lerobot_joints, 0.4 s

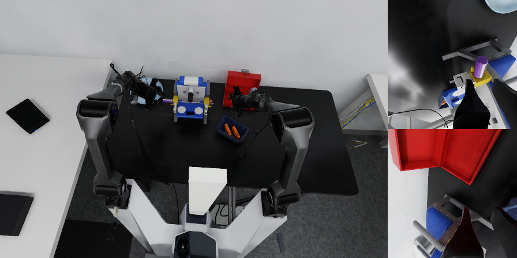R joints 14 118 -67 39 13 52, 459 -156 125, 51 25 -82, -81 -19 -56, 32. L joints -1 117 -77 -41 47 -54, 436 183 156, 24 -49 -84, 93 -14 34, 33. Camera -150 14 988, 46 1 -89, 5 -100 2
{"right_j1.pos": 13.8, "right_j2.pos": 117.5, "right_j3.pos": -67.3, "right_j4.pos": 39.3, "right_j5.pos": 13.2, "right_j6.pos": 51.7, "right_grip.pos": 33, "left_j1.pos": -1.1, "left_j2.pos": 116.8, "left_j3.pos": -77.2, "left_j4.pos": -40.9, "left_j5.pos": 47.4, "left_j6.pos": -53.8, "left_grip.pos": 33}

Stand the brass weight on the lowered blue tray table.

{"right_j1.pos": 13.2, "right_j2.pos": 117.9, "right_j3.pos": -64.1, "right_j4.pos": 19.8, "right_j5.pos": 2.6, "right_j6.pos": 50.5, "right_grip.pos": 38, "left_j1.pos": -5.2, "left_j2.pos": 105.5, "left_j3.pos": -62.7, "left_j4.pos": -43.2, "left_j5.pos": 32.4, "left_j6.pos": -36.5, "left_grip.pos": 34}
